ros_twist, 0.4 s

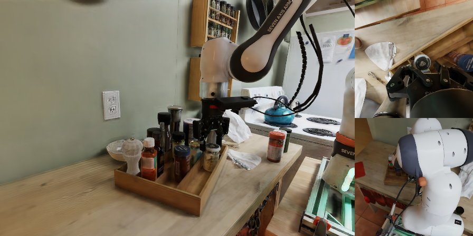R 357 258 91, -6 1 -100, 26 97 0, 69. Camera 59 753 327, 66 -71 -24, -73 -69 3

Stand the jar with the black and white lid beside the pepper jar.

twist: {linear: {x: -0.001, y: -0.001, z: -0.002}, angular: {x: 0.00, y: 0.00, z: 0.00}}
gripper: {position: 0.069}
